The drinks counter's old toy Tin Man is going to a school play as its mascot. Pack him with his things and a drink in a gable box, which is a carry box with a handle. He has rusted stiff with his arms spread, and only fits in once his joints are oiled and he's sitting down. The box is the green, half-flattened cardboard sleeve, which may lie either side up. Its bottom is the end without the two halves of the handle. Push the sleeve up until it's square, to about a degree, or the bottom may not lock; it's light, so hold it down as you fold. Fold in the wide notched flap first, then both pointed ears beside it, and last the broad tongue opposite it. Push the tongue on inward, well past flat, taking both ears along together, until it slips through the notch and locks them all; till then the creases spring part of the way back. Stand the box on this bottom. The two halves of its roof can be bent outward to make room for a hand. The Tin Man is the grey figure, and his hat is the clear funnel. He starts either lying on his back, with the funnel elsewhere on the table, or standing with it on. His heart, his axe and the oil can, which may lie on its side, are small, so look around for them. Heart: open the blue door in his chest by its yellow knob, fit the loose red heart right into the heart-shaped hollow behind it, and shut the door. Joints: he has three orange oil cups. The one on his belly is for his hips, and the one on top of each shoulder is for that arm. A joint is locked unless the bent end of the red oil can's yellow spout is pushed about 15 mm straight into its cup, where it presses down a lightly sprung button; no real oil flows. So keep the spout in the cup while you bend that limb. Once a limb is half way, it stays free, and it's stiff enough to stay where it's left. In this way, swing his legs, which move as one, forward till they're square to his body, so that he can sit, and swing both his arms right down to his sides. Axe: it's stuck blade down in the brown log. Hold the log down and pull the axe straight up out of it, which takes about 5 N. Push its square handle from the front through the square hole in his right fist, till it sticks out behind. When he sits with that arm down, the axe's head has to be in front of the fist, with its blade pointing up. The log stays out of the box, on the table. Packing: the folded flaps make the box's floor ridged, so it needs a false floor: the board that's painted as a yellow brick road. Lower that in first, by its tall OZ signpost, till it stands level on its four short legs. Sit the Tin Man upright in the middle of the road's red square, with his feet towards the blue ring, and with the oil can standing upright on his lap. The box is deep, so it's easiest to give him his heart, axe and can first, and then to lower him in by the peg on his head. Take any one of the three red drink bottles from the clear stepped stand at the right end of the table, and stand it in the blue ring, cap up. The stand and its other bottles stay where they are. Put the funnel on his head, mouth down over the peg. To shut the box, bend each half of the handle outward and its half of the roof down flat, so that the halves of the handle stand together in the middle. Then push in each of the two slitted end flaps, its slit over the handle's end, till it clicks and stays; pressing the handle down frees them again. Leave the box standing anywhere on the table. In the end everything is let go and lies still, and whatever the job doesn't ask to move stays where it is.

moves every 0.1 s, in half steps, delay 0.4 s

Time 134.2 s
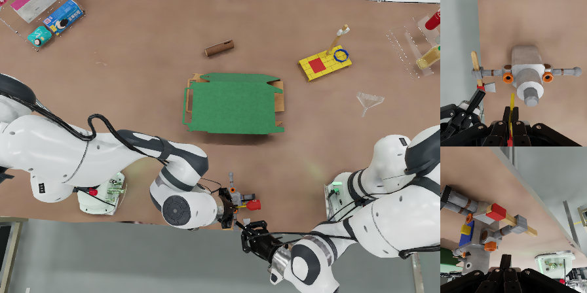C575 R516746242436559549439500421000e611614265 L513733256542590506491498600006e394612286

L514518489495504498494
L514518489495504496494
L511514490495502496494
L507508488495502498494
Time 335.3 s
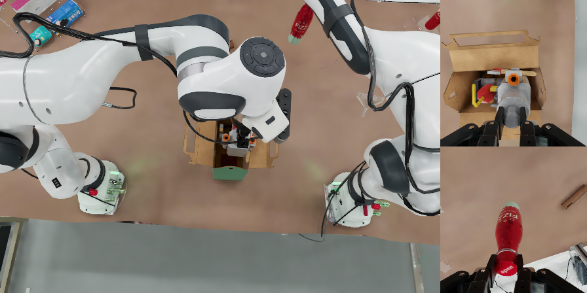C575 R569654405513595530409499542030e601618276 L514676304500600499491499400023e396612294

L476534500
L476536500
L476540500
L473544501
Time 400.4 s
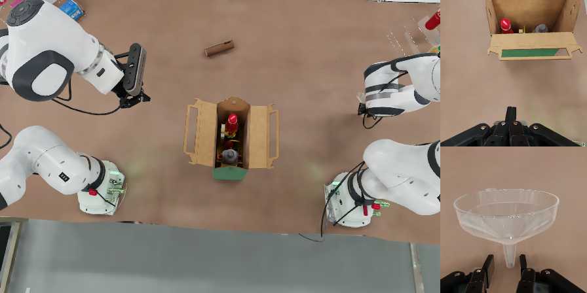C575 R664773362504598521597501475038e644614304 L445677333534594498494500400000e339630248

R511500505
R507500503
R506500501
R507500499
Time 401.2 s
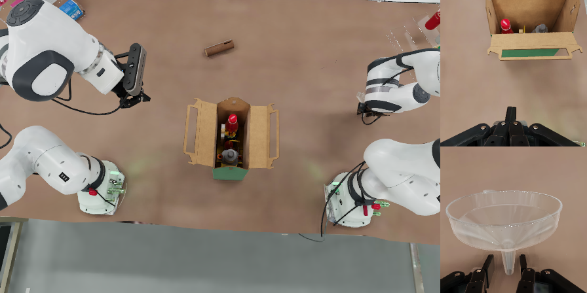C575 R665775363505598521597501475038e649616308 L445677333534594498494500400000e339630248

R495502502e508500497
R493500501e508500497
R494500504e509500495
R496500509e510498491
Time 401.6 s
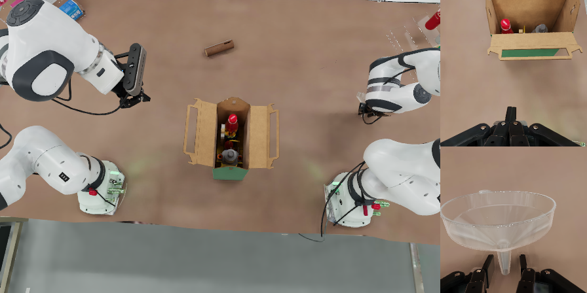C575 R666775363505598521597500474038e649616308 L445677333534594498494500400000e339630248

R498500514e515496487
R499500517e519496482
R500500515e521494477
R499500513e518492475
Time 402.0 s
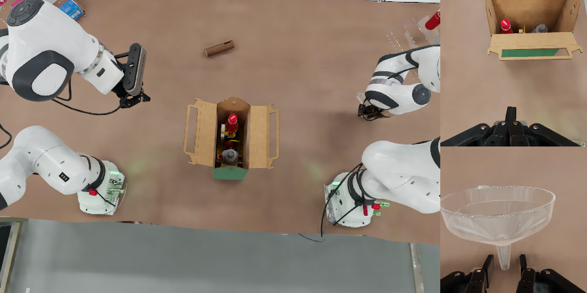C575 R666775361506598520596499474038e648617310 L445677333534594498494500400000e339630248

R496500509e516490472
R497500507e515490471
R497498507e515490471
R499498508e515490471
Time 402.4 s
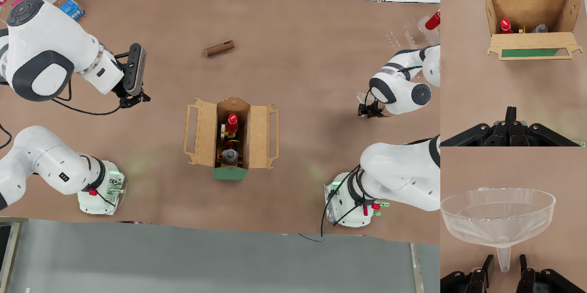C575 R666775362506598521597499474038e648617311 L445677333534594498494500400000e339630248

R499498508e514490469
R499498508e514490469
R499498508
R499498508
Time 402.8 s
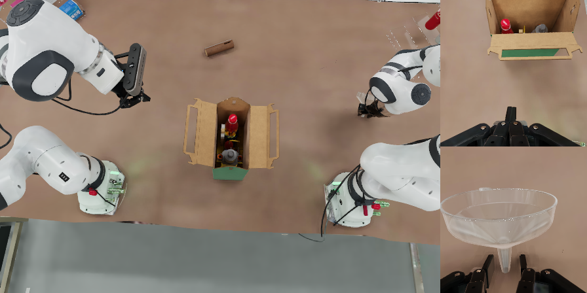C575 R666775362506598521597499475038e648618311 L445677333534594498494500400000e339630248

R499498508
R499498508
R498498505
R496500505
R497500503
R495500502
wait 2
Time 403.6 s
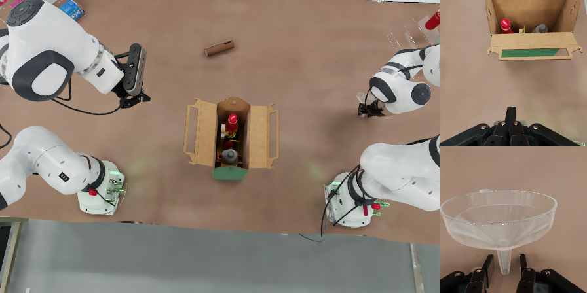C575 R666775363506598521597499475038e648618311 L445677333534594498494500400000e339630248

hold
hold
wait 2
R502498496
R502498496
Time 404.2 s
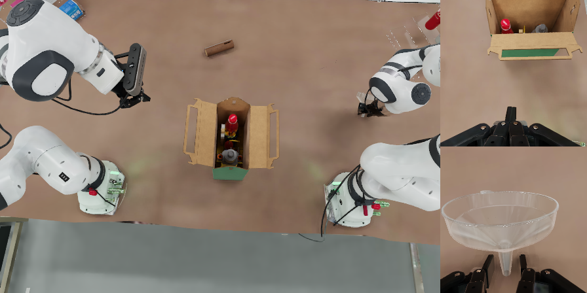C575 R666775364506597522597500475038e648618311 L445677333534594498494500400000e339630248

R502498496
R502498496
hold
R503496497
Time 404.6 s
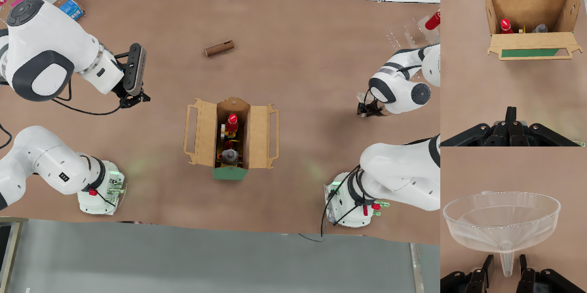C575 R665775364506597522597500475038e648618312 L445677333534594498494500400000e339630248

R503494497
R503494497500500500462
R503494497500500500462
R503496497500500500466
R503496497498500499476
R502496496498498499484
R502498496499498497484
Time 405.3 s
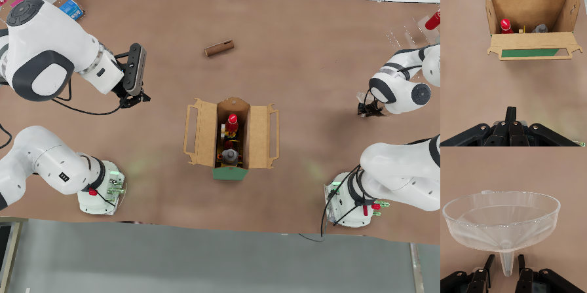C575 R665775364505597522597501474024e648618311 L445677333534594498494500400000e339630248

R504498495499498497484e498500499
R502498495
R502496496
R502496496
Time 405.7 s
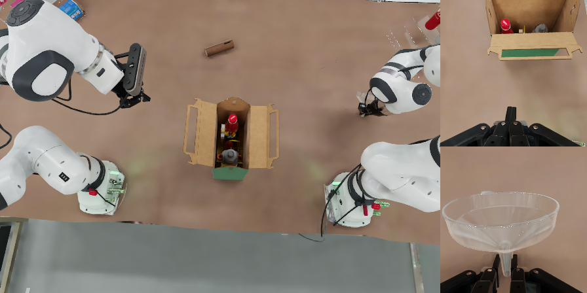C575 R665775364505597522597501474016e649617311 L445677333534594498494500400000e339630248

R501496498
R502484496
R501474498
R503454497
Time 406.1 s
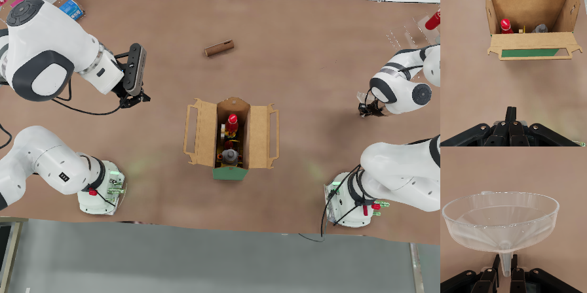C575 R666775364505597522597501474016e649617311 L445677333534594498494500400000e339630248

R513426501502500495490
R518402510507500494490
R523384517512500492490e500470404
R525374518513500490490e494470395
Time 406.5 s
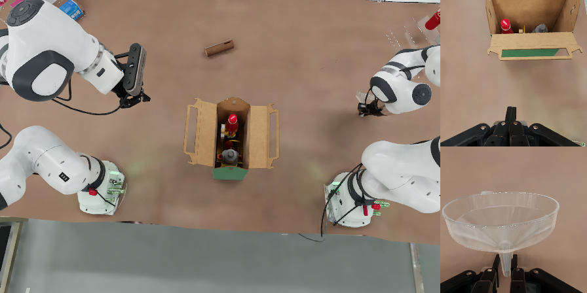C575 R664773363504597522597502475016e651617308 L445677333534594498494500400000e339630248

R521366518515498491490e497474383
R516354518516498489490e505478369
R513374515513498490490e505482389
R511394509510498493490e506488407
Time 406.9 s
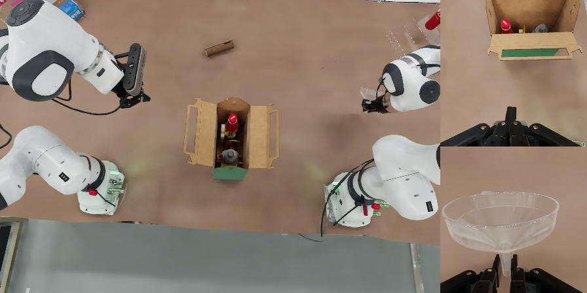C575 R665763365504596527597503474016e653614300 L445677333534594498494500400000e339630248

R513416506507500494490e507492424
R512440503506500496490
R509464500
R503478497
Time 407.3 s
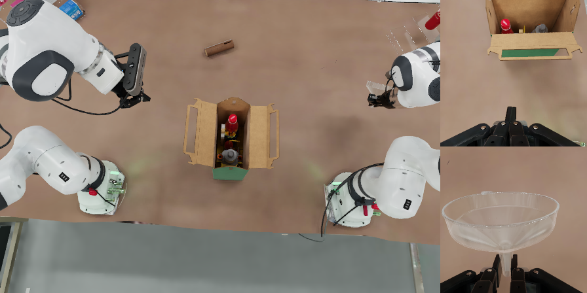C575 R665752367507595531597501475016e653612291 L445677333534594498494500400000e339630248

R502482495
R502484496
R503484497
R505484498
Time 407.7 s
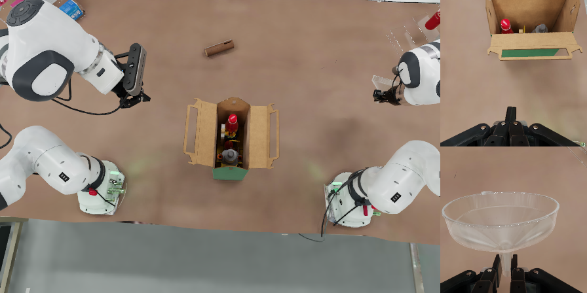C575 R667747368508594534597501475016e654611285 L445677333534594498494500400000e339630248

R505484498
R505484498
R505484498
R505484498
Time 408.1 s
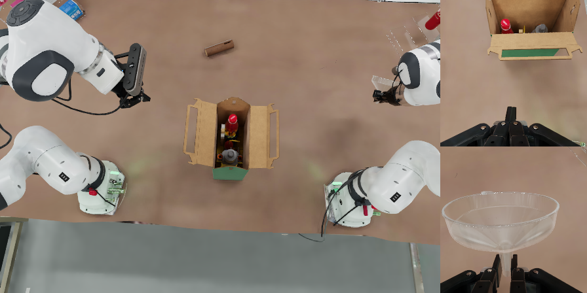C575 R666747367507594534597501475016e654611284 L445677333534594498494500400000e339630248

R505484498
R504484500
R504486502
R505490504
R505492504
R505494504
R505494504
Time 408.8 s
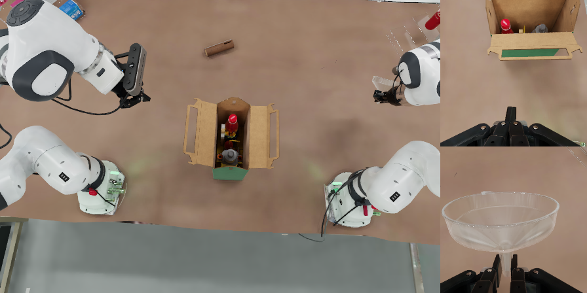C575 R666746367508594533597500475016e654611283 L445677333534594498494500400000e339630248

R503494503
R503494503
R503494503
R503494503
R504494511e501500503
R504490526506500501490e503500503
R504486550513500501490e507502505
R500482579522500505490e512504507
R495476611531498509490e519506512
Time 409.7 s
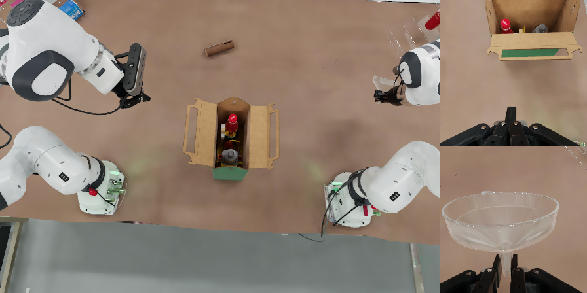C575 R667745367508594533597500475016e654611283 L445677333534594498494500400000e339630248

R487468639539496515490e521506516
R480456660545494517490e527508518
R471444675549492523490e530510522
R461430688552488527490e534512526
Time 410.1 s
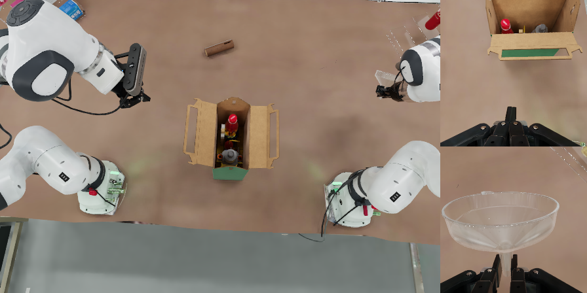C575 R668742375508591541597503475016e656612283 L445677333534594498494500400000e339630248

R437420693553484534490e537516531
R417412691550478541490e538518538
R400408683547474547490e537520545
R382406669541466551490e536522553
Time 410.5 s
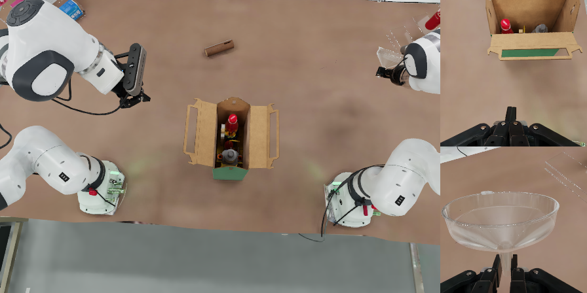C575 R666734399498579561597517481016e659613286 L445677333534594498494500400000e339630248

R363408650535460555490e534526561
R345416624525452557490e531528568
R330428594514446558490e526532575
R320446561502440555490e519534580
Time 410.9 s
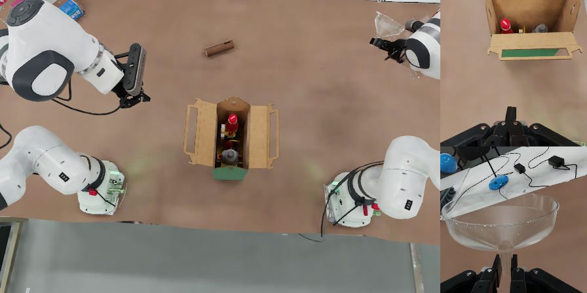C575 R652720427475558577592539501016e664616291 L445677333534594498494500400000e339630248

R316468527490434552490e510536587
R317494490478428545490e501538592
R325520452464422537490e493540595
R337544418451420527490e483542595
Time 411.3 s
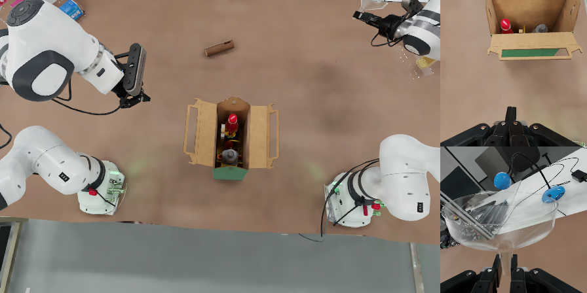C575 R628707443441539571574562528016e668619301 L445677333534594498494500400000e339630248

R360566386439420515490e474544595
R387586359429420502490e463544595
R420600338422420488490e452544590
R457606324417424475490e443544586
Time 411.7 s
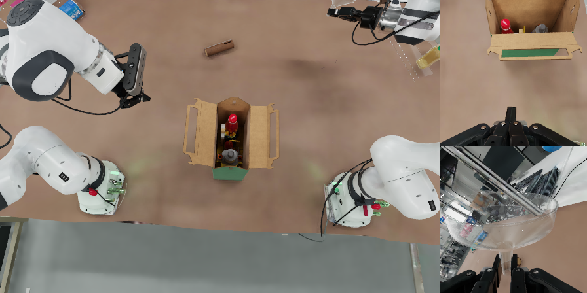C575 R600709438413533536546579540016e668625313 L445677333534594498494500400000e339630248

R493604320415428461490e436544581
R530596321413432449490e429542574
R564582329416438437490e425540567
R591564346420444428490e422538560
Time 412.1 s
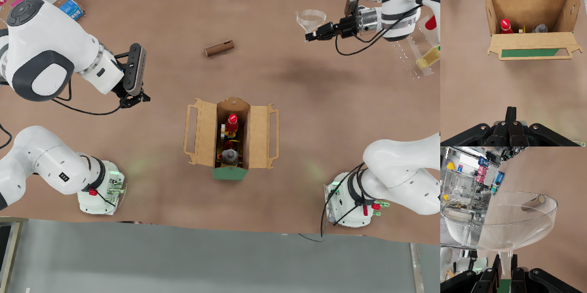C575 R585724415410541485537589525016e662630326 L445677333534594498494500400000e339630248

R611544365426450420490e419536550
R622520385432454416490e420534544
R626498407439460414490e420532537
R622478427445466415490e424530530
